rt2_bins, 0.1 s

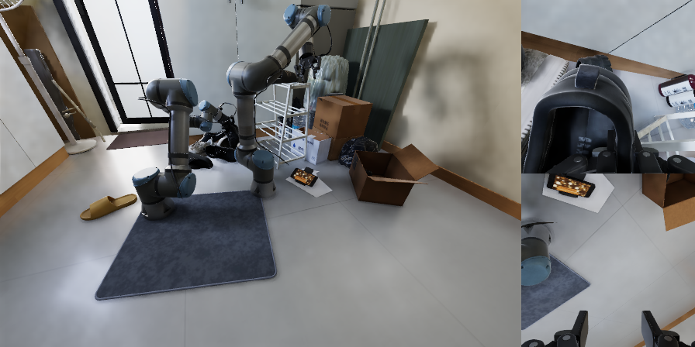R 108 -553 577, -64 14 -76, -58 -73 35, 52. L 621 -237 191, 39 -67 -63, -15 -72 68, 15. Camera -847 3 700, 80 -25 -54, -30 -95 0

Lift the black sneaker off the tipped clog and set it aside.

0 128 128 128 128 128 128 103 127 127 145 128 132 131 254
